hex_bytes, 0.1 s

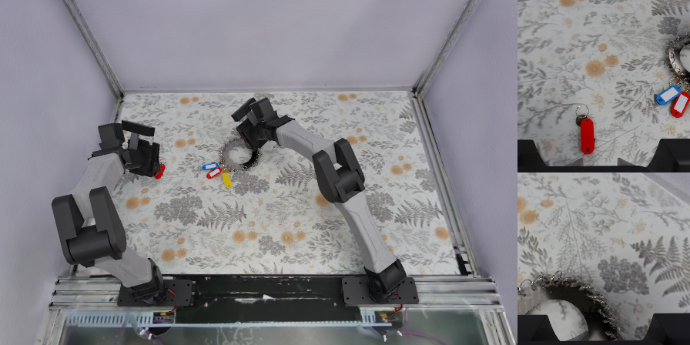R -44 961 673, -53 73 44, 64 0 77, 29. L -348 887 531, 25 77 59, 94 -5 -34, 38. Camera 974, -2 87 50, 100 2 0

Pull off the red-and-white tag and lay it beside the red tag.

800800800800800800FFF7D98827F77AF7FE8627B3
